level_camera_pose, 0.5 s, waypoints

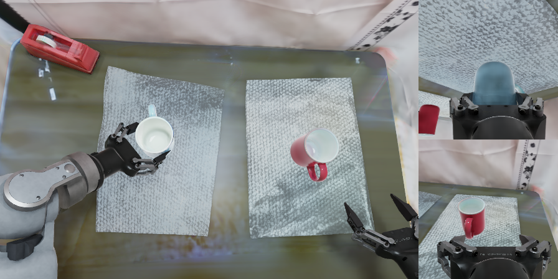R 377 570 10, -14 57 81, 99 0 17, 101. L -64 643 144, 59 64 49, -64 0 76, 80. Camera 699, 8 97 22, 100 -9 0
R594643253486557581599500517101 L484661286559564549436500576080

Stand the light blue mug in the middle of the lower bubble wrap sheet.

R594642253486557581599500517101 L484660286559564549436500577102
